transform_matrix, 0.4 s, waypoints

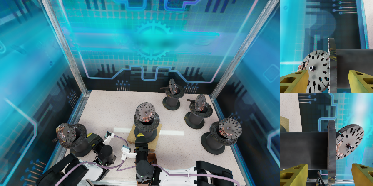R 241 46 221, 100 9 -1, 1 3 100, 51. L 251 334 166, 63 78 0, -1 1 -100, 52. Camera -59 43 895, 68 3 -73, 5 -100 1
right matrix: -0.092 0.010 0.996 0.241 0.995 0.026 0.092 0.046 -0.025 1.000 -0.012 0.221; gripper: 0.051
left matrix: 0.777 -0.006 0.629 0.251 -0.629 0.006 0.777 0.334 -0.009 -1.000 0.001 0.166; gripper: 0.052

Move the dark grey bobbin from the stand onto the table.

right matrix: 0.030 0.014 0.999 0.287 0.999 0.021 -0.030 0.027 -0.022 1.000 -0.013 0.226
left gripper: 0.053
